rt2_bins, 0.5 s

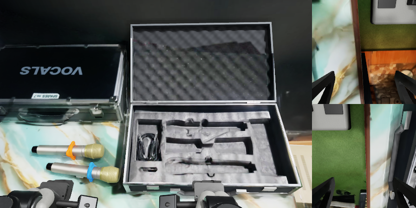R 316 -170 131, 2 0 -100, 100 2 2, 78. L 297 187 122, -4 1 -100, -100 -1 4, 83. Camera 191 -84 785, 56 7 -83, 6 -100 -4

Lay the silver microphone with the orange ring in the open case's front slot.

0 168 131 153 144 130 128 74 202 141 132 128 126 129 44
